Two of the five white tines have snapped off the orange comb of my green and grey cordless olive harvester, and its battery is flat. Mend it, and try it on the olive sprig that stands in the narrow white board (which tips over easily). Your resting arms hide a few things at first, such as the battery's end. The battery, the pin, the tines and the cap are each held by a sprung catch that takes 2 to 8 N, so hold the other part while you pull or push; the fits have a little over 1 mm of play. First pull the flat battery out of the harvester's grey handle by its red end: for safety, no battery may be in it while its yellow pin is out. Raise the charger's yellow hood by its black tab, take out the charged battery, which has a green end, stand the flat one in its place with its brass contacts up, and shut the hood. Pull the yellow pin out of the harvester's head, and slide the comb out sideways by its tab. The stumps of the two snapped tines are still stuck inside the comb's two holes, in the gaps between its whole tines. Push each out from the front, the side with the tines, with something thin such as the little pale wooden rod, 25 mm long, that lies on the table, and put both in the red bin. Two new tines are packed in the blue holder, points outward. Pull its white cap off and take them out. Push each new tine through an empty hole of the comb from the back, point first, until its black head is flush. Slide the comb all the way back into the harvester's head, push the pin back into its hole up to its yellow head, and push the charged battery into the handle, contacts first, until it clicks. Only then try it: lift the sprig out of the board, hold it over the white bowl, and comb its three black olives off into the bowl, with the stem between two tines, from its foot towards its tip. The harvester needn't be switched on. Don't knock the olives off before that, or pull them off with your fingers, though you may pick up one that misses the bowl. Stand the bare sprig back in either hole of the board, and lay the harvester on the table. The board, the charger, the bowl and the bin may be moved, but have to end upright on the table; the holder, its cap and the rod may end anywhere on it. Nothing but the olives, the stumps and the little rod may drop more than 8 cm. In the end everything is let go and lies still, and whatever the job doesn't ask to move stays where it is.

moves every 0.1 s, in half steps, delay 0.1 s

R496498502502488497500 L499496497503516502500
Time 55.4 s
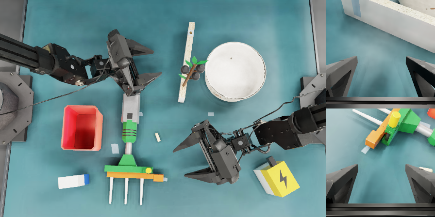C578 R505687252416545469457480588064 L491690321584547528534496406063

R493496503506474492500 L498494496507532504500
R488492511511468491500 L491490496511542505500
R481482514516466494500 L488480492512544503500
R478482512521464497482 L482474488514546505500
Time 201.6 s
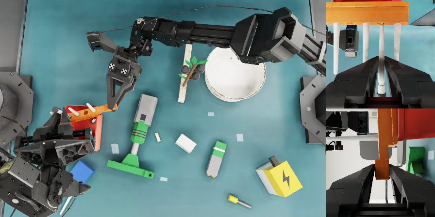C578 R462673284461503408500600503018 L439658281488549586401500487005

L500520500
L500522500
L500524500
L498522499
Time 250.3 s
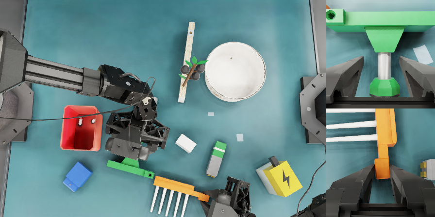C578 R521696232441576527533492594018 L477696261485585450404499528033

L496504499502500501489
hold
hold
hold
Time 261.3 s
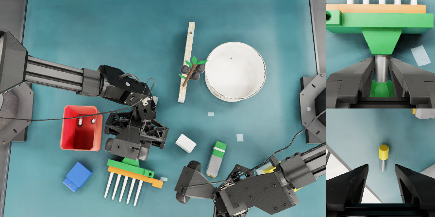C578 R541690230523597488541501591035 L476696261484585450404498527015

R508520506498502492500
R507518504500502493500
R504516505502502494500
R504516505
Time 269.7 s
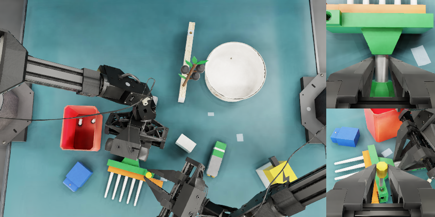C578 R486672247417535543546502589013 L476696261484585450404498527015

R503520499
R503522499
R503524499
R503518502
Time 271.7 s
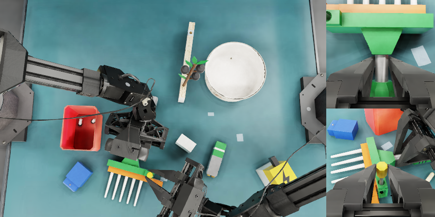C578 R486678247417536543546501589013 L476696261484585450404498527015

R497524498499498497490
R497522501
R497520498
R497516498501500498490
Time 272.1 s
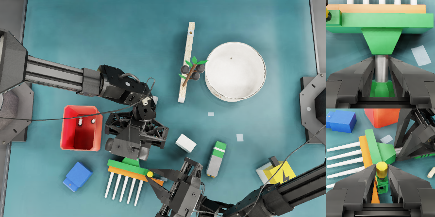C578 R486683247418538543546501589013 L476696261484585450404498527015

R498514499
R497510498
R495512497498500499490
R497514498
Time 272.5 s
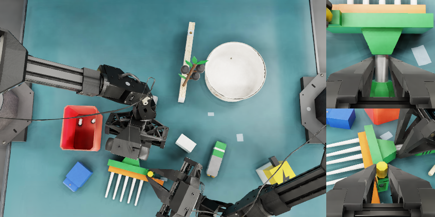C578 R486684247418537543546499589013 L476696261484585450404498527015

R498512496
R498510496
R498510496
R498510496
R498512496
R498510496
R498508496
R498510496
R498512496
R498512496
R498510496
R498510496
R498510496
R498510496
R498510496498500499522
R498510496499500497522
R499508497498500499516
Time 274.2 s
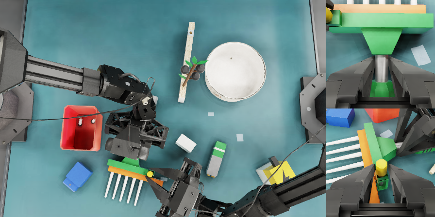C578 R487688247419540543546499589031 L476696261484585450404498527015

R493488496
R492484497
R494486498
R495488497
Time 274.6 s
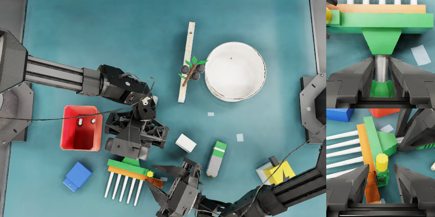C578 R486688247419540542546499589033 L476696261484585450404498527015

R496488499
R498492499
R522482488
R545472477
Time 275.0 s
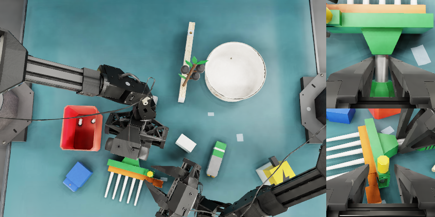C578 R486686247418539543547500589033 L476696261484585450404498527015

R556470475503486492500 L503482499
R559478477507470483500 L500466500
R557482490507462478500 L503468499
R554486503507460476500 L507474500
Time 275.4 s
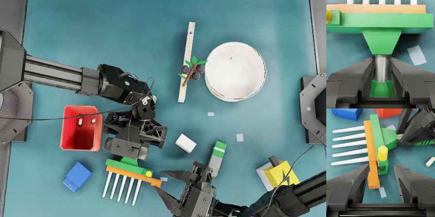C578 R494680243416543533535496594033 L475694262483585451404496527015

R552488509507460476500 L508482491501492496490
R552494516507462476500 L510482482502484494490
R551498525506462477500 L508486474499480494490
R552500523504460476500 L500496468497480498490
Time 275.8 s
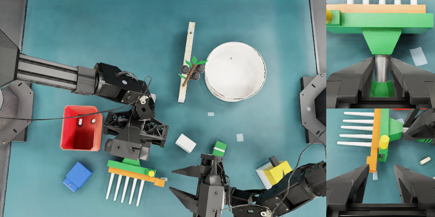C578 R502676244416552514510491599033 L477692260488586451402498520015

R549502524504460476519 L498506477497486501490
R545506526501460477519 L499512487498494499490
R545510523500460478511 L500518493
R543514522500460478500 L497524493
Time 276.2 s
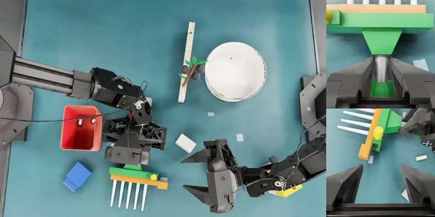C578 R508673247421561494485490598051 L477693258492586449401499514015

R541516518501458481500 L496522495
R540520515499458480500 L494518494
R540522515501458481500 L494512494
R541524518500458483500 L493512496
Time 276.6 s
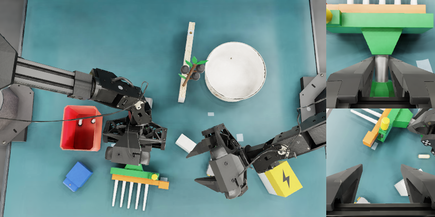C578 R512673250430567475460491591051 L477695258493586449401500514015

R545530519500456483500 L492512494
R547532520497458483500 L492512494
R549534521496458485500 L494508494
R551536520495458487500 L498506496
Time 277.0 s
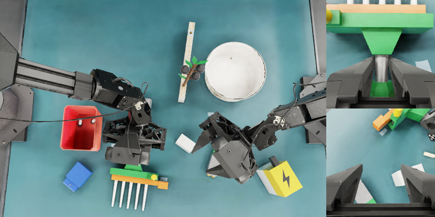C578 R518675254442571459436492576051 L477696258492586449401499514015

R550540522493458488500
R550544522492458490500
R538538511492474490500
R533538508490476491500
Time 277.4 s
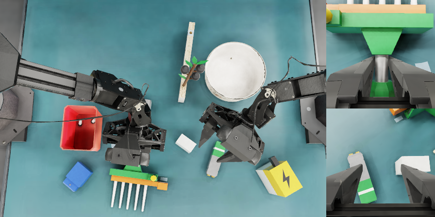C578 R523679258454571447420492560051 L477696257491586449401498514015

R532540502491472492500
R530540506491476492500
R521534505490480493500
R517530497490484493500
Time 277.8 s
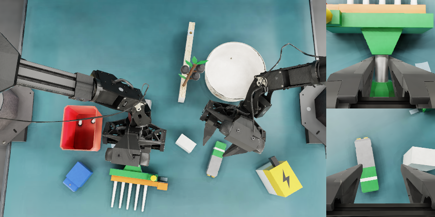C578 R527684259464571439411494546051 L477696257491586449401498514015

R512524496489486495500
R509524497491486496500
R511524498491486496500
R511522498491488496500
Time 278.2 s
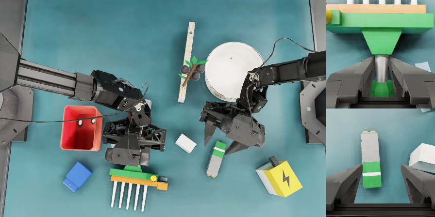C578 R529687260470569434408495538051 L477696257491586449401498514015

R508516496492494494500
R506512494493498496500
R504510493493500496500
R504508493493500496500
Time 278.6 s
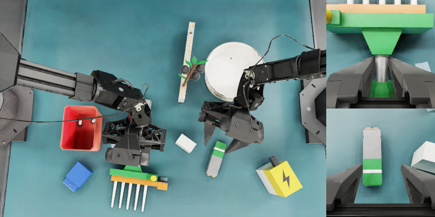C578 R529688260472569433406495535051 L477696257491586449401498514015

R504508493494500494500
R504508493496500495500
R503506495
R503502495
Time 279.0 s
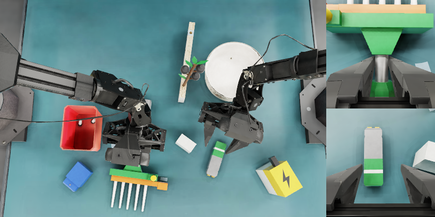C578 R529689260473568432406497535051 L477696257491586449401498514015

hold
R504502498
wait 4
R511502495498498499500
R522504493498496499500
R522526493
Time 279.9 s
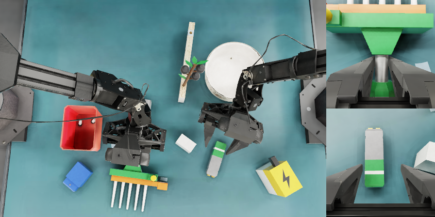C578 R531689259474567431406498534051 L477696257491586449401498514015

R514542497
R509540497
R508530498
R507518500
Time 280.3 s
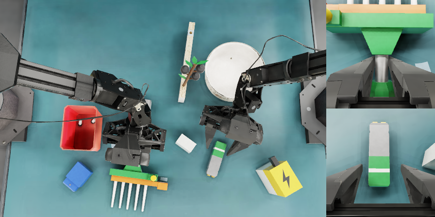C578 R531694259474567431406498533051 L477696257491586449401498514015

R508514498
R508510498501500498483
R511508498501500498483
R509504497500500500490
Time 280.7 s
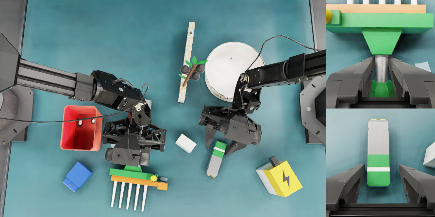C578 R531696259474567431406498534036 L477696257491586449401498514015

R509504497
R508504498
R510504500
R508504498
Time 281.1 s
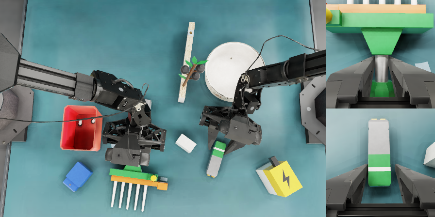C578 R531696259473567431406498534035 L476696257491586449401498514015

R506502499501498498479
R501500498500498500479
R501500498500500500488
R500500500500500500488
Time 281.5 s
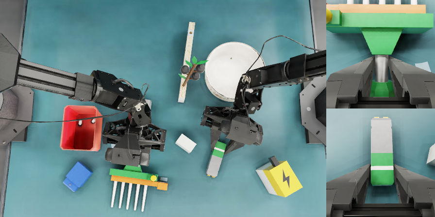C578 R532696259474567431406498534028 L476696257491586449401498514015

R500500500500500500488
R501474498
R500450500
R509428533499504509490
R518420566499508516490
R524422596499514516490
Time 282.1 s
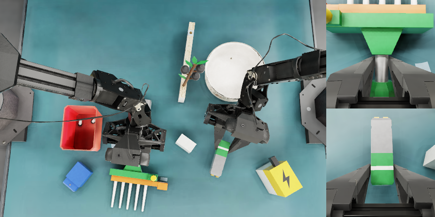C578 R534686263471566431406495534028 L476696257491586449401498514015

R529426607500514517490
R523444598502508511490
R514460587501502506490
R506468581503500502490
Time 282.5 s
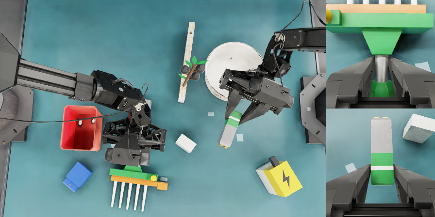C578 R539677280464565433409489539028 L476696257491586449401498514015

R491472585504496501490
R482478591506494499490
R479482592505494496490
R474486591506494494490
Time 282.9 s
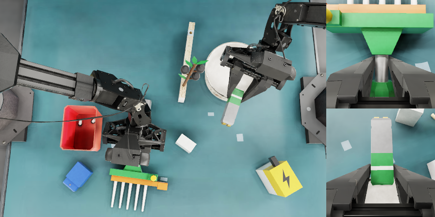C578 R538673293467567433407489535028 L476696257491586449401498514015

R470488591506492492490
R466490590508492491490
R459490586509492494490
R453488584511492495490
